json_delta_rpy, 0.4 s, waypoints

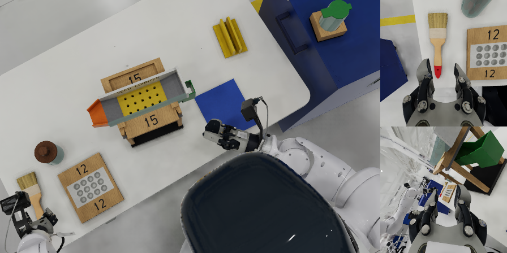R 338 -109 198, 77 64 0, 37 -44 -82, 39. L 425 414 89, 52 -4 -85, -17 -98 -6, 48. Camera 195 47 1314, 16 -11 -98, -56 -83 0

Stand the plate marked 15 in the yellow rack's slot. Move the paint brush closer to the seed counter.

{"right": {"position": {"x": 20.1, "y": 45.3, "z": 14.2}, "rotation": {"roll": 14.8, "pitch": 11.4, "yaw": -1.5}, "grip": 0.33}, "left": {"position": {"x": -2.8, "y": 13.6, "z": -12.2}, "rotation": {"roll": -0.1, "pitch": 8.8, "yaw": 0.6}}}
